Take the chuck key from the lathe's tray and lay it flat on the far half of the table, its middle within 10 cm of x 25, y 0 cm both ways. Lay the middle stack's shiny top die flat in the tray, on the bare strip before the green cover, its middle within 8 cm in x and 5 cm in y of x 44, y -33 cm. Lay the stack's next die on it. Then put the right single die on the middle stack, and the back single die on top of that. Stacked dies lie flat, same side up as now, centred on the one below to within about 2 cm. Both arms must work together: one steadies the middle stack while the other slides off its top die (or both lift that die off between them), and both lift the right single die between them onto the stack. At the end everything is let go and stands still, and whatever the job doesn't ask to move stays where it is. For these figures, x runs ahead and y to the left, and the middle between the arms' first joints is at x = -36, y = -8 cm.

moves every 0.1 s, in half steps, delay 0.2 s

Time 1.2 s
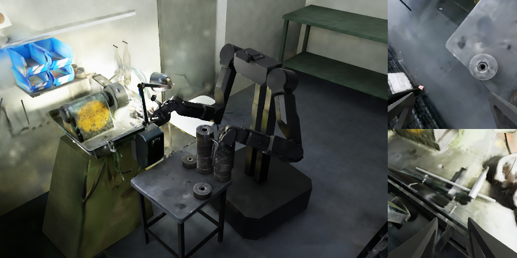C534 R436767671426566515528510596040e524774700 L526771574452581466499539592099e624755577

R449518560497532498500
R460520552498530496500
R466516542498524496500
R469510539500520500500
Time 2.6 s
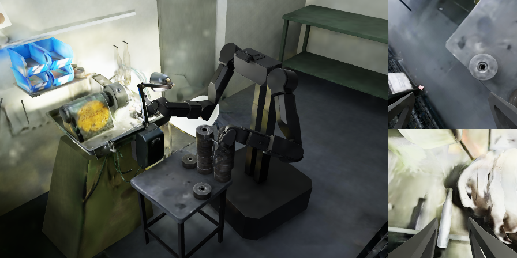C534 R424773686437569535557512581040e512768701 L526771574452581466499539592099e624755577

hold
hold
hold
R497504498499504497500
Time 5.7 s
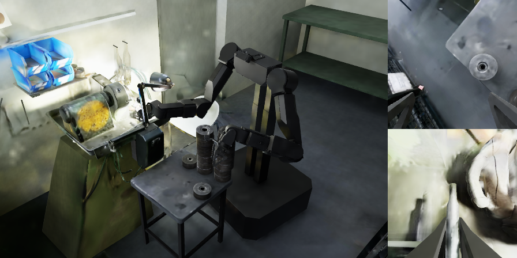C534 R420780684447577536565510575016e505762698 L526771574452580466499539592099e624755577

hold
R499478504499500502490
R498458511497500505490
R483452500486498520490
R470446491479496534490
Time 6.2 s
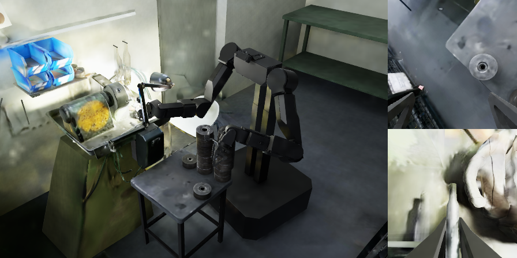C534 R421779685449579535565508576016e506763699 L526771574452580466499539592099e624755577

R468444483472496537490
R473446479470498537490
R481450482469500535490
R487456477467498531490e523512491
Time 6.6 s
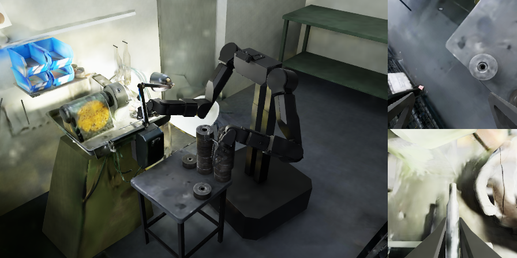C534 R415775683433570523559532574016e508765700 L526771574452580466499539592099e624755577

R490456479465496530490e524516497
R488450489469496532490
R493452493465498530490
R499456487464494528490
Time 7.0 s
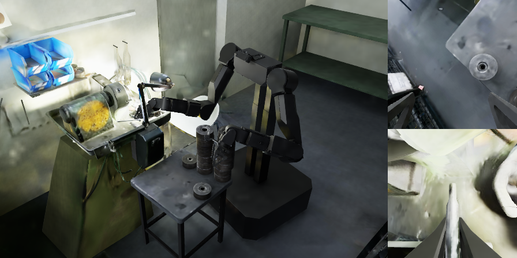C534 R413772679419559504546559566016e515770700 L526771574452580466499539592099e624755577

R500456490466492528490e530520513
R500458500468494529490e526520522
R498454503471494531490
R495452511470494530490
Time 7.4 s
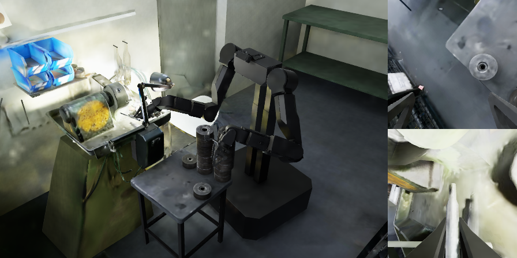C534 R414770673412544484530579553016e522774702 L526771574452580466499539592099e624755577

R498450506469492527490
R501452506470490526490e514514533
R507448505469488525490e512514540
R509448511479486524490
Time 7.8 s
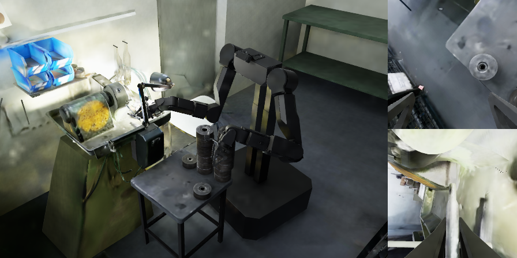C534 R415767672409526468514593535016e528778707 L526771574452580466499539592099e624755577

R514442512478486521490
R519446511479488517490
R523448513484488516490
R529456515488484514490e509510547
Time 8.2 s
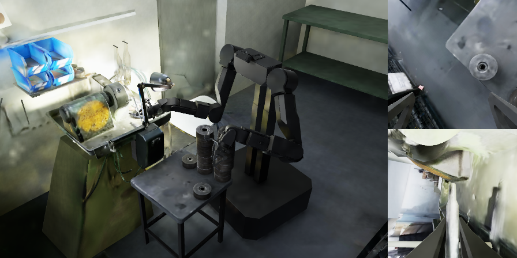C534 R418763672411513456503597523016e531780713 L526771574452580466499539592099e624755577

R528456509496480517490e501508559
R528456502507478522490
R518440474500480524490
R510428456497480529490
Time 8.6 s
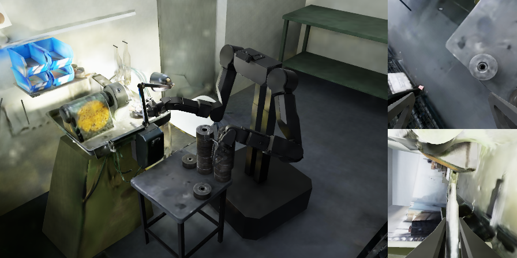C534 R425762673419507442493597521016e534782721 L526771574452580466499539592099e624755577

R516424448496484527490
R522434447498490521490
R531432441498490521490
R553448440504496515490e512502489
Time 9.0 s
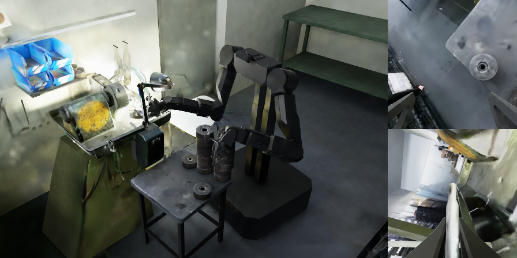C534 R427757668423499436480596522016e533782723 L526771574452580466499539592099e624755577

R578462435510502510490e534508489
R500500500500500500490
R500500500500500500490
R490512500509510497490
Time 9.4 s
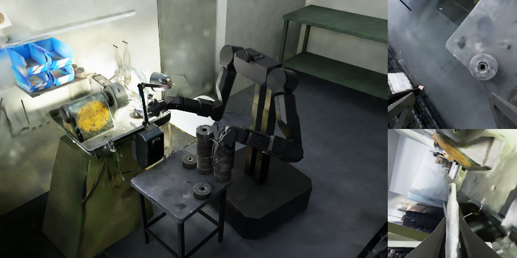C534 R427757670419502441481593530016e533782725 L526771574452580466499539592099e624755577

R505482482
R506470480494498505490
R506470480494498505490e501500477
R506472480494496505490e501500477
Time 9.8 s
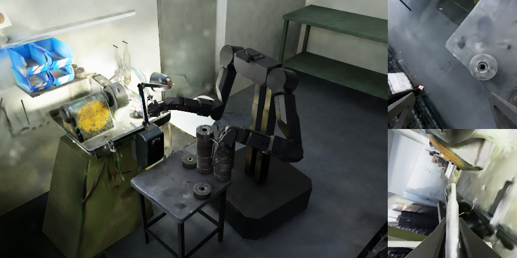C534 R426761671418507444484592535016e533782726 L526771574452580466499539592099e624755577

R507474483493498503490
R506478485493500503490
R506474485495500504490
R504474483495498504490
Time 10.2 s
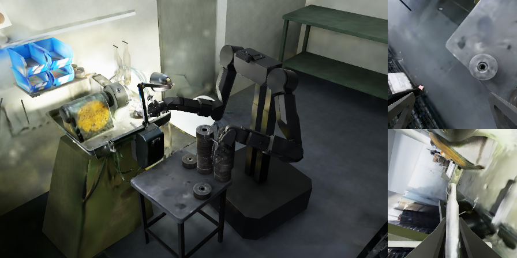C534 R426761671418506443484593534016e534782726 L526771574452580466499539592099e624755577

R504472483494498505490
R502460482495494507490
R501446481496490509490
R500438476497488512490
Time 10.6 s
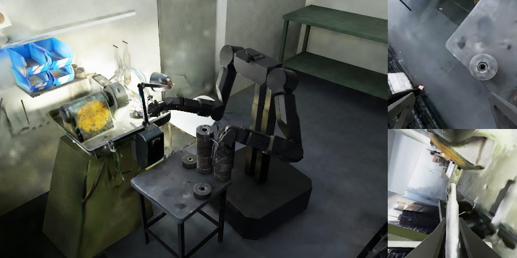C534 R427761670419507442484593534016e533782726 L526771574452580466499539592099e624755577

R499426473495486514490
R500432476495490514490
R497442486495496514490
R498456496496500509490
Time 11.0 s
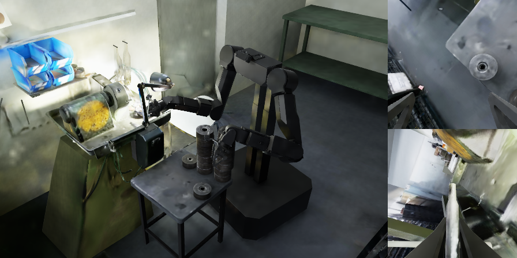C534 R428757666423506436480592532016e532781726 L526771574452580466499539592099e624755577

R496462499497500508490
R496460499497500508490
R496460499496500509490
R494466501497500508490
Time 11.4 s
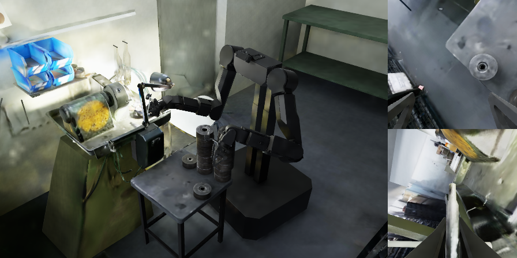C534 R428755666424504436478592532016e530781725 L526771574452580466499539592099e624755577

R496482502
R499494502
hold
hold
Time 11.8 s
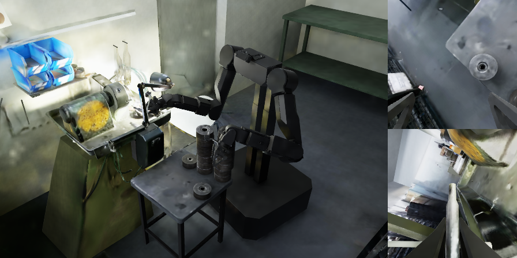C534 R427752666423501436476592531016e529781725 L526771574452580466499539592099e624755577

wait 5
R512494486510500507490
R526488472519500515490
R542494470523502506490
R550508481522506493490
R555512487520506489490
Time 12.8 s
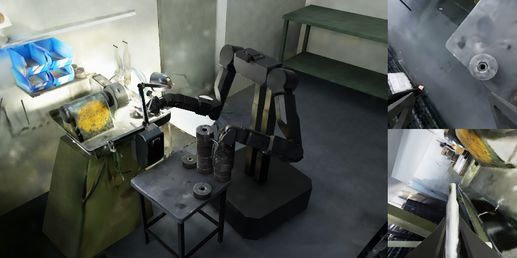C534 R430749662422504437471587541016e529781725 L526771574452580466499539592099e624755577

R561522481522502486490
R557530483518500484490
R551532489511502483490
R552540494512504482490
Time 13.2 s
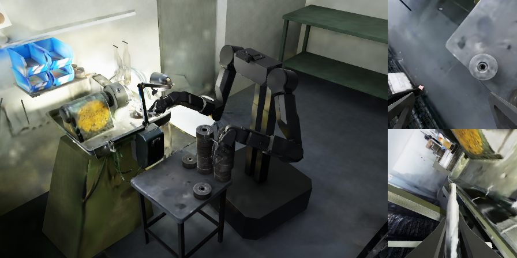C534 R440753660422523442482581556016e532781723 L526771574452580466499539592099e624755577

R556548492516502480490e517506507
R558544489524498482490e503502517
R559540487532494488490
R552530484536494498490
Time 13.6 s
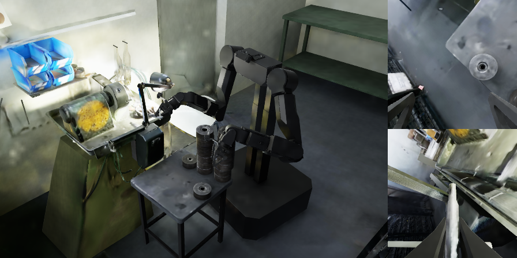C534 R450760658426539446493576565016e532782723 L526771574452580466499539592099e624755577

R550526476538492502490
R546522464537488503490
R538516458535486505490
R527518453534484506490
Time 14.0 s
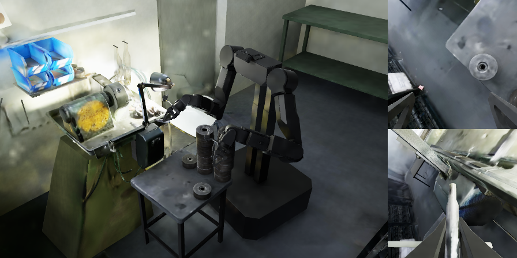C534 R461764654429553453489557581016e528780724 L526771574452580466499539592099e624755577

R522528450533484508490
R517550451529482508490
R511564449524478507490
R504558469519484501490
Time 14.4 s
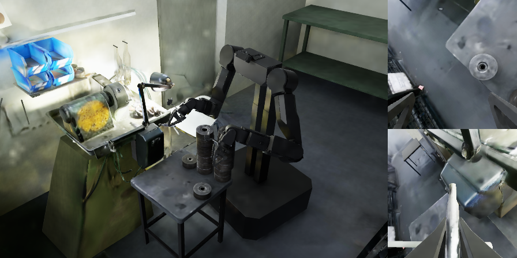C534 R466766643431556454473539588016e522778723 L526771574452580466499539592099e624755577

R500562476517486500490
R498566472518484502490
R498570472519486501490
R496578473516484498490
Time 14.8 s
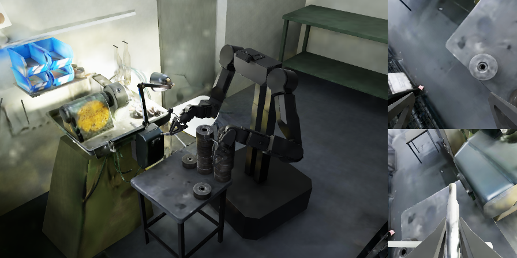C534 R468777634437560450458528587016e521777723 L526771574452580466499539592099e624755577

R493578471513484499490
R490582476514486500490
R492558487511492498490
R487556487509494497490
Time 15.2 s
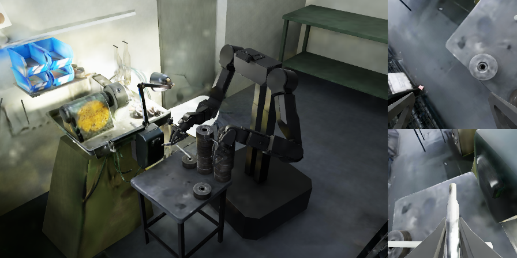C534 R469789628443562446447522582016e519776722 L526771574452580466499539592099e624755577

R483560472508488498490
R479576467511488498490
R487558484509496497490e499498480
R485560487513500495490
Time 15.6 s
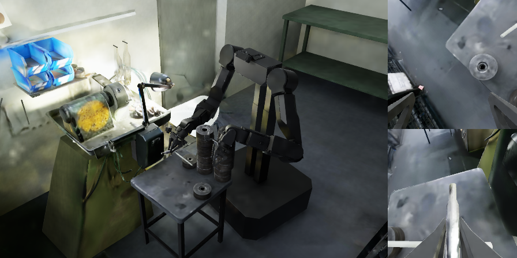C534 R466799622448564444440519578016e517775720 L526771574452580466499539592099e624755577

R483562472512498496490
R470570465513498495490
R481552482511500495490
R485560487512504493490
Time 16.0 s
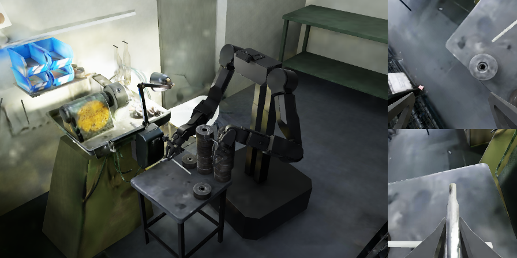C534 R462806618450568446438516577016e515773715 L526771574452580466499539592099e624755577

R487570479513504492490
R485576473514504490490
R490556483512504493490
R498554496509504494490
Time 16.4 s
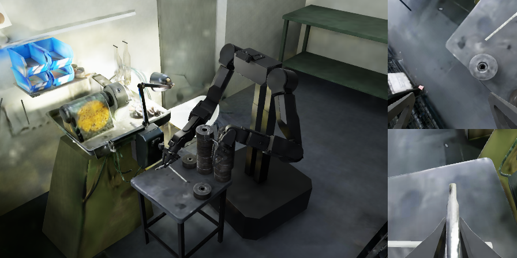C534 R458816613451572451439512579016e512770708 L526771574452580466499539592099e624755577

R501552498506502495490
R507550497506502495490
R506542495505502496490
R506536495503502495490
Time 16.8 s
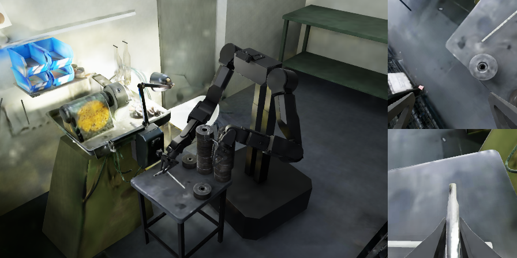C534 R456824613452575454440510580016e511767701 L526771574452580466499539592099e624755577

R506528495
R505524496
R506526499
R507526497503504495490
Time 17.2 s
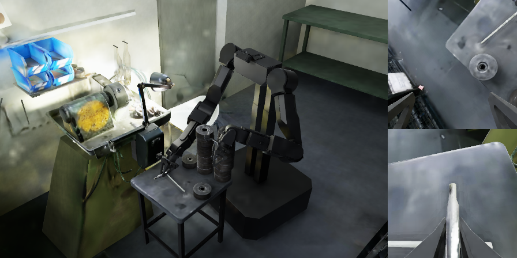C534 R456828612452575455440509580016e511766699 L526771574452580466499539592099e624755577

R507524497503504495490
R506516495
R507512497e496494492
R508510498
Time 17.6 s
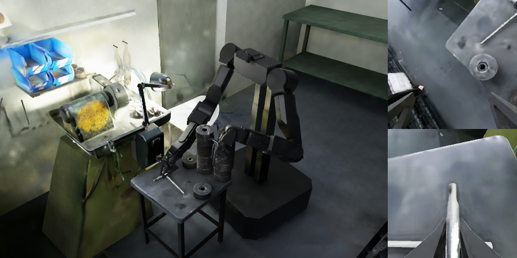C534 R456830612452576456441509580016e510765697 L526771574452580466499539592099e624755577

R504506501
R502508504
R502510504
R501508506
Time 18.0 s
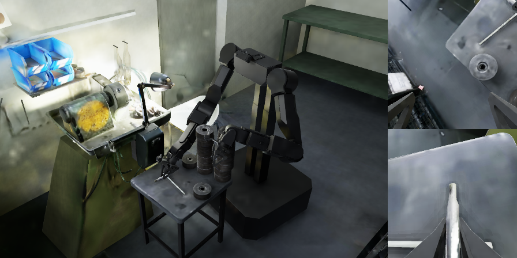C534 R457830611453576456442511580016e510765696 L526771574452580466499539592099e624755577

R501504503
hold
hold
hold
hold
hold
hold
R503502499
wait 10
R502502501500498500520 L490512508503516502500
R502502501500500500520 L479524517507532505500
R505480506500500500517 L485534504507532500500
